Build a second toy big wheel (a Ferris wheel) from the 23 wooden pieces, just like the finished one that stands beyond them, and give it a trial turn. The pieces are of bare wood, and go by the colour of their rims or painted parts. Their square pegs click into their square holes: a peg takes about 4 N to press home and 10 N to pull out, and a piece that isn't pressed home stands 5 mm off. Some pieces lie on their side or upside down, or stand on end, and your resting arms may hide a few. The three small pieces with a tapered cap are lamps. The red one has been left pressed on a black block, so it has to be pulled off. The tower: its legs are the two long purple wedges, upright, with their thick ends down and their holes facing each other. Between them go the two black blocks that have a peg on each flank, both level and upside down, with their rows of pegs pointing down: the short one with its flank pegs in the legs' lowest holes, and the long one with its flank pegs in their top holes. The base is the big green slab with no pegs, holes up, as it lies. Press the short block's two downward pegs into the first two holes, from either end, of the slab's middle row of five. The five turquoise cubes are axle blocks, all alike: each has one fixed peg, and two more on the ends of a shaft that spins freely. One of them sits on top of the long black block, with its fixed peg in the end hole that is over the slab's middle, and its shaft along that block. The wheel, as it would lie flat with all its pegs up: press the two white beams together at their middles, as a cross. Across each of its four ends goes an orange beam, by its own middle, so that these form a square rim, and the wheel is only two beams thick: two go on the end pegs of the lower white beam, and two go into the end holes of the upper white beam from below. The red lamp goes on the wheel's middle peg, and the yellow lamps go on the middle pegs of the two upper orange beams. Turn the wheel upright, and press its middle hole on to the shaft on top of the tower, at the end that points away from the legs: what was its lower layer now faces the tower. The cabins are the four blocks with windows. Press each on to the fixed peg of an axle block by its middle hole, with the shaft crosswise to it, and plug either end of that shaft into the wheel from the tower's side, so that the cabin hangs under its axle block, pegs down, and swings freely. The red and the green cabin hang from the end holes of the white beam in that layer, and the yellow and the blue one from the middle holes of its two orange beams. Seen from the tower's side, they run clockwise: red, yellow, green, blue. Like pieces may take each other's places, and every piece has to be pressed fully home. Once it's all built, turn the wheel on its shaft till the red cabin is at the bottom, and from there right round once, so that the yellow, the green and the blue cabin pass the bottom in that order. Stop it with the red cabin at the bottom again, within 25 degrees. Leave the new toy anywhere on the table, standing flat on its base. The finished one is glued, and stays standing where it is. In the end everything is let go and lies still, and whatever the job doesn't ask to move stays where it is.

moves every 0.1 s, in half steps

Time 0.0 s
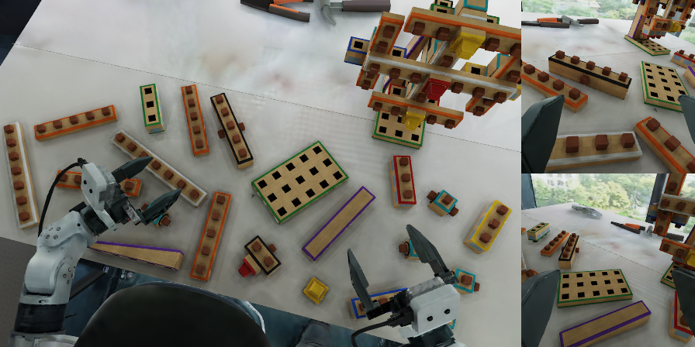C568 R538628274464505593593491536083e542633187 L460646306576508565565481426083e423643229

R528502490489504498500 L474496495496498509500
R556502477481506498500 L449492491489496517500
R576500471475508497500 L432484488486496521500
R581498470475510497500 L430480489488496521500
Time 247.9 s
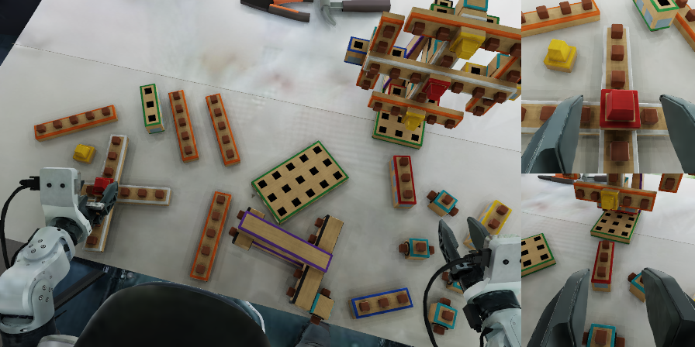C568 R570639284493531595600500507039e566589212 L428656306507553585600496494055e426645228

L501488504
L501488504
L501488504
L501492504
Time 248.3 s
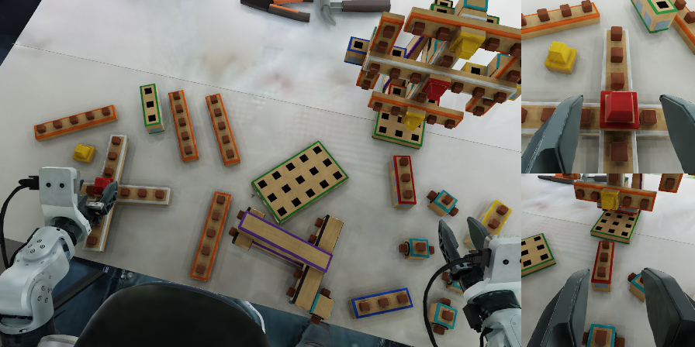C568 R570639284493531595600500507039e566589212 L429655306507552585600497494055e426645228

L501494504
L501496504
hold
hold
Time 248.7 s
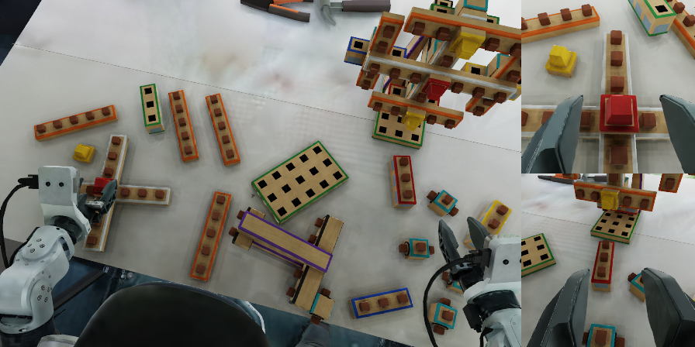C568 R570639284493531595600500507039e566589212 L429654306507551585600497494055e426645228

hold
L503496503502504498500e497498503
L510484518507514496500e486492509
L520468533513526493500e473482518
L528452543519538492500e462472525
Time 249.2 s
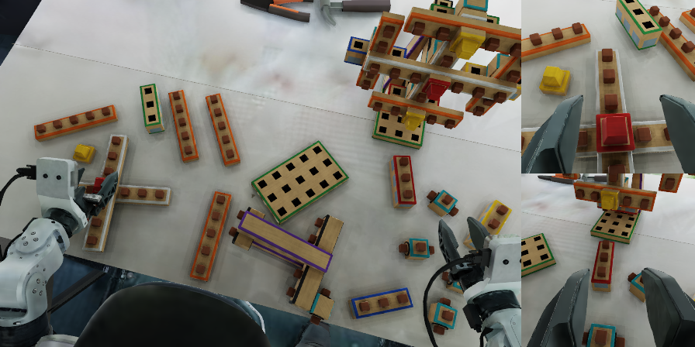C568 R570639284493531595600500507039e566589212 L430650310517546587599496483055e422643230

L534442544522546489500e459466529
L535436537523550491500e459462529
L531438528521546493500e465462528
L522448518518538496500e472466523
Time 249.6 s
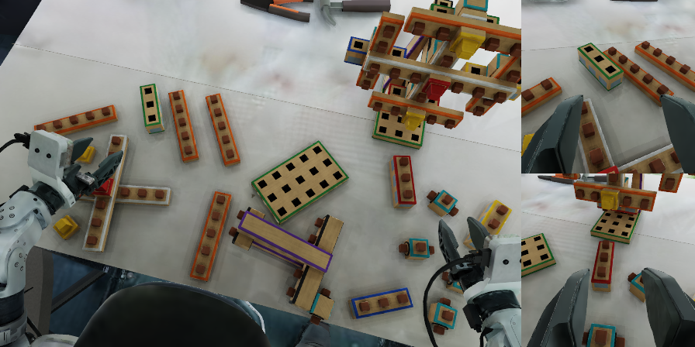C568 R570639284493531595600500507039e566589212 L436639316543534584589497455055e416637235

L514464509512526497500e483478516
L505480505506512499500e493490508
L500492502
L497496503
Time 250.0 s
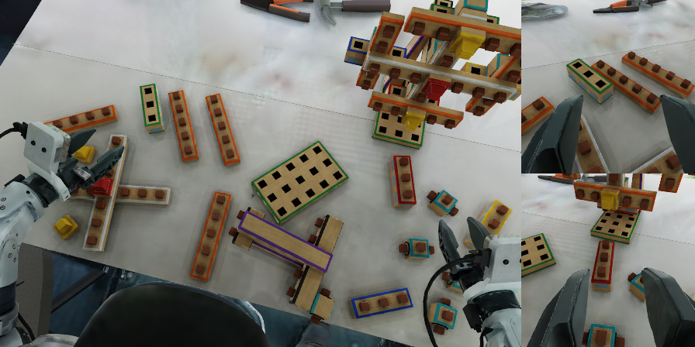C568 R570639284493531595600500507039e566589212 L438636317550531581585498448055e414634236

L497496503
L497498503
L496498501
L496498501
L496498501
L496498501
hold
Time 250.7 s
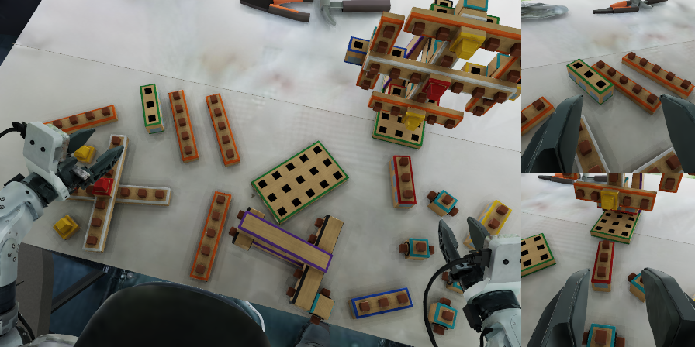C568 R570639283493531595600500507039e566589212 L438636317550531581585498448055e414634237

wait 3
L500500502e500500502
L502504508500496498500e503504503
L502508516499492496500e508508508
L505516523498486492500e513514512
